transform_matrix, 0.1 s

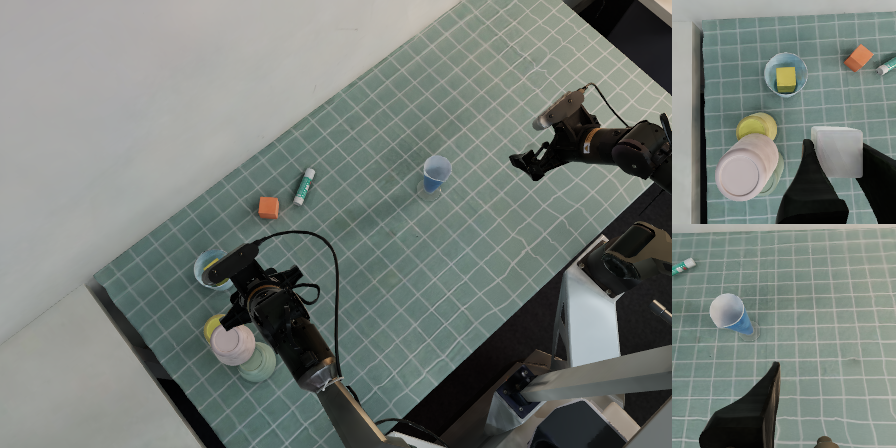R 254 -286 198, 55 0 -83, 0 -100 0, 100. L 373 266 208, 43 -2 -90, -6 -100 -1, 32. Camera 150 282 1161, 22 -19 -96, -65 -76 0
right matrix: 0.832 0.004 0.555 0.254 0.002 -1.000 0.005 -0.286 0.555 -0.003 -0.832 0.198; gripper: 0.100
left matrix: 0.901 -0.061 0.429 0.373 -0.058 -0.998 -0.019 0.266 0.429 -0.008 -0.903 0.208; gripper: 0.032

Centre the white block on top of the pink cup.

right matrix: 0.832 0.004 0.554 0.254 0.001 -1.000 0.005 -0.286 0.554 -0.004 -0.832 0.198
left matrix: 0.897 0.006 0.442 0.362 0.002 -1.000 0.008 0.292 0.442 -0.007 -0.897 0.225; gripper: 0.000
